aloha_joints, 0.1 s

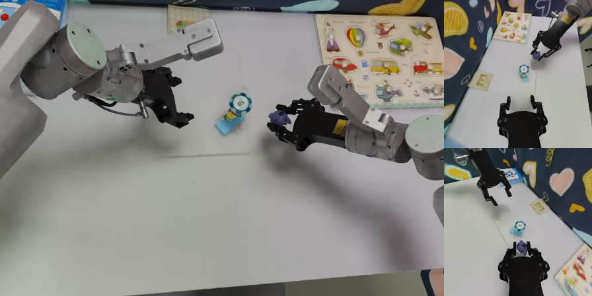R joints 9 29 -23 -113 -3 48 45, 420 -67 103, 44 60 -67, 85 -51 10, 29. L joints -47 52 54 -97 -28 40 -52, 446 109 119, 18 -61 -77, -96 -27 -1, 58. Camera 133 195 821, 30 -20 -93, -7 -98 19
[-0.828, 0.913, 0.949, -1.689, -0.493, 0.698, -0.910, 0.82, 0.155, 0.500, -0.406, -1.965, -0.050, 0.833, 0.793, 0.42]

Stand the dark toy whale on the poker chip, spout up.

[-0.814, 0.955, 0.937, -1.690, -0.502, 0.668, -0.927, 0.83, 0.287, 0.453, -0.487, -1.907, -0.073, 0.873, 0.819, 0.34]
